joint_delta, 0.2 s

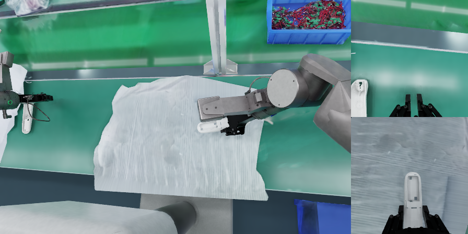R joints 87 78 -108 -115 27 10 55, 308 -195 79, -3 50 -87, 98 18 6, 34. L joints -83 88 106 -105 -115 40 28, 398 441 42, 38 -2 -92, 12 -99 8, 11. Camera 138 -206 697, 28 23 -93, 8 -97 -21

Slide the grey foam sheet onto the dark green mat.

R500500500500500500500466 L491488492434437479595508
